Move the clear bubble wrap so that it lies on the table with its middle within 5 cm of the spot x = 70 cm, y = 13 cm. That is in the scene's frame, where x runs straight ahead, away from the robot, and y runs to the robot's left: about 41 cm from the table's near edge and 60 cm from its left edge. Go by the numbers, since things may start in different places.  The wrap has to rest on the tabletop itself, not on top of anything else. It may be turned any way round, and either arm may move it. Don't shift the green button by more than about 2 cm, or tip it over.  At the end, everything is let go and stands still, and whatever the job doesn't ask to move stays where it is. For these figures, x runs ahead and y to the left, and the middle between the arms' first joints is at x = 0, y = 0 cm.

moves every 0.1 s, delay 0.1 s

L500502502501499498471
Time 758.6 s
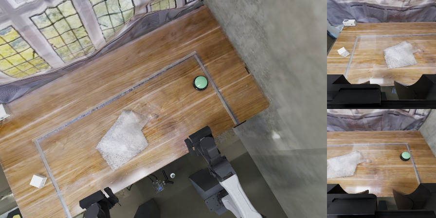C580 R537797268464570562587501549074 L430797207467569565589500546075

L501504503502498495471
L502511505505496489486
L503519507507494484507
L505529506508492478500
L510540503506492473500
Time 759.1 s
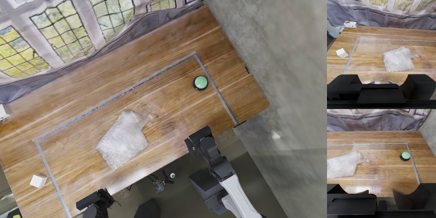C580 R537797268464570562587501549074 L428796210468564570587491549044

L511543502506492471500
L512542503507492471500
L512544502507492470500
L513545502506492469500
L513545501506493468500
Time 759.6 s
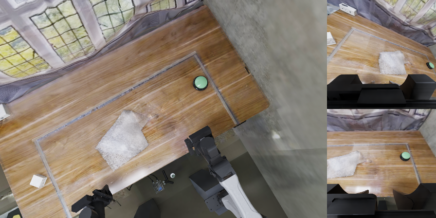C580 R537797268464570562587501549074 L429804212476560576575461554044

L514544501506493468500
L514544500506493468500
L515543500506493468500
L514543499506492467500
L515543498506492467500
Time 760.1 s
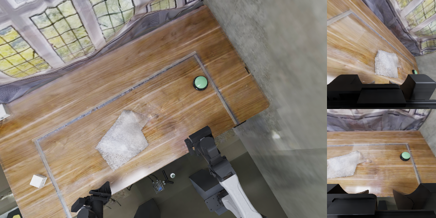C580 R537797268464570562587501549074 L430814215485553584555434551044

L515543498506492466500
L515543497505493466500
L514543497505493465500
L514541497504493467500
L515534494501494472500
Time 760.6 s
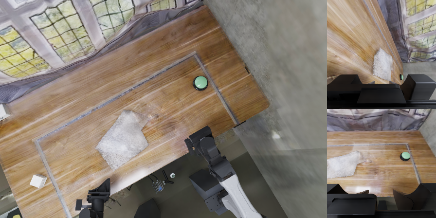C580 R537797268464570562587501549074 L430824219491542590528414543044

L514531494499495475500
L511527495500496479500
L509527495499497481500
L510529493498497482500
L509526493498497485500
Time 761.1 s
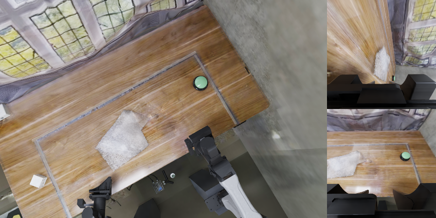C580 R537797268464570562587501549074 L431829220494537593509408537044

L509525493497498487500
L509526493495499489500
L509525494495499491500
L509522493495500492500
L509520493496500493500
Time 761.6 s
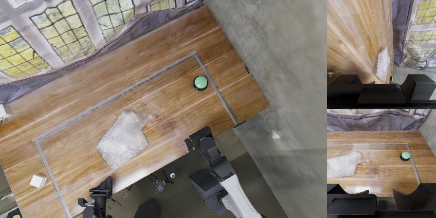C580 R537797268464570562587501549074 L431832221494536593503407536044

L509519492496500493500
L509518492495500493500
L510518492495500493500
L510518492495500493500
L509517492496500494500
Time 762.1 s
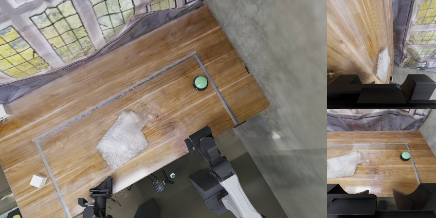C580 R537797268464570562587501549074 L431833221495536593502407536044

L509517492496500494500
L509517492496500494500
L510518492495500493500
L510518492495500493500
L509517492496500493500
L509518492496500493500
L500500500500500500500
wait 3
L501504501497500496500
L502507503495500493500
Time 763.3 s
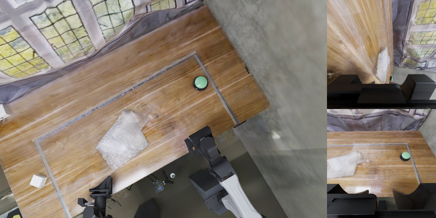C580 R537797268464570562587501549074 L431832221495536593502407536044

L503508506496500494500
L503509508498500496500
L505514510498500496500
L505518510497499496500
L504520511496498496500
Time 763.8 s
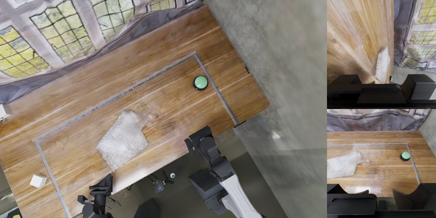C580 R537797268464570562587501549074 L432833224497537593500407537044

L503519512497498496500
L502518513497498497500
L503519513497498496500
L502516516497498497500
L501514518497498497500
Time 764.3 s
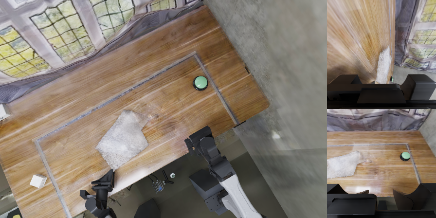C580 R537797268464570562587501549074 L433836230497538593500407538044

L500512519497498497500
L499511519497498497500
L499512515497497497500
L500514511496497496500
L501516505496498496460
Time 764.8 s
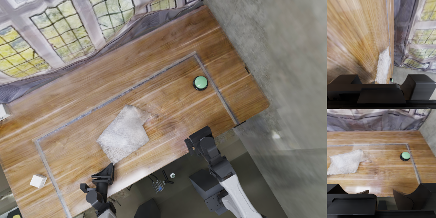C580 R537797268464570562587501549074 L433836238497537593501407537044

L501515502496498496460
L501515500496498496471
L502514499496499496493
L502514499496499497500
L503515499496499497500
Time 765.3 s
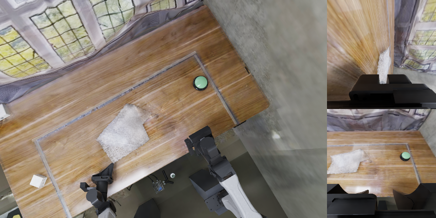C580 R537797268464570562587501549074 L432836239496537593500407537000

L503514499496499497500
L503507499498499497500
L503499499500499497500
L503486499503499497500
L502474499507500497500
L503461499511500498500
L504456498513500498500
L506457496510501497500
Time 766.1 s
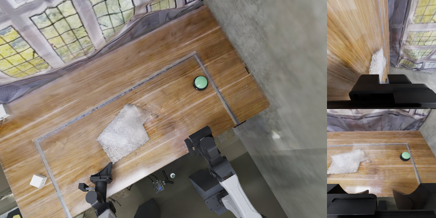C580 R537797268464570562587501549074 L432827240495528596500404528000

L507461494507501496500
L506480493503501495500
L504497494501501496500
L503511495499501496500
L502516495499500496500
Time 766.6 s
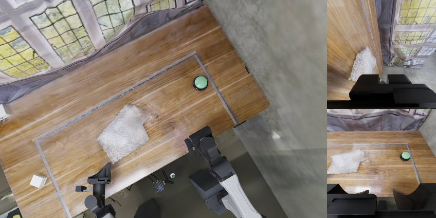C580 R537797268464570562587501549074 L433813240496518598501402518000

L502519495497500495500
L502523494495500494500
L503525493494500494500
L503524493494500494500
L503524493494500494500
L503524493494500494500
L503524493494500494500
L503524493494500494500
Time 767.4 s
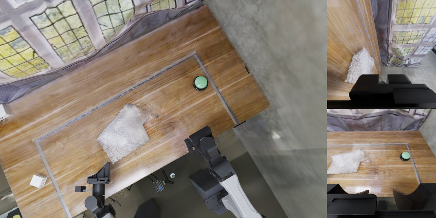C580 R537797268464570562587501549074 L433812241496515599502401515000

L502520495495500495500
L501512497497500496500
L500504498
L500502499
L500502499
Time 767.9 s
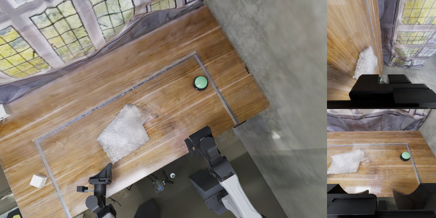C580 R537797268464570562587501549074 L433817239496519598498402519000

L500502499
L500502499
L500502499
L500502499
L500502499
L500502499
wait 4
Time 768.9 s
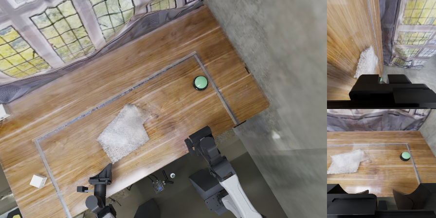C580 R537797268464570562587501549074 L433818239497520598497402520000

hold
L500503496499500501540
L500508491497501501540
L500518483493502501537
L500525478490503502515
L501517483493503503500
L502512488496504505500
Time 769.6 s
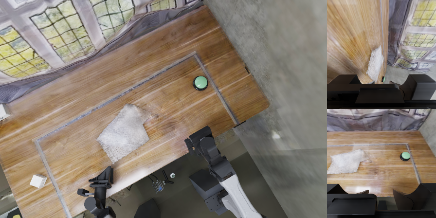C580 R537797268464569562587501549074 L433826233498530595492405530046

L502510491497504506500
L502515490495504505500
L501512492496503504500
L501511495497503504500
L501511497497503504500
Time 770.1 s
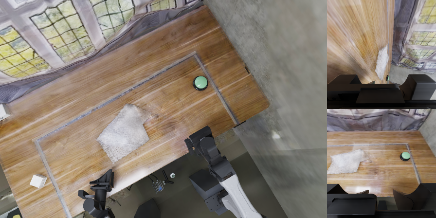C580 R537797268464569562587501549074 L433831229500535594495407535046

L501513498496503503500
L501512498497502503500
L499509499498502503500
L499506500499502503500
L499505501499501503500
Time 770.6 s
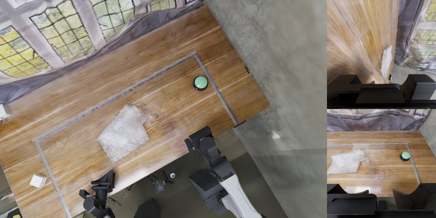C580 R537797268464569562587501549074 L434836228502540592495408540046

L499506503500501503500
L499504503500501504500
L499502503500501504500
L499499503500501504500
L499499503500501504500
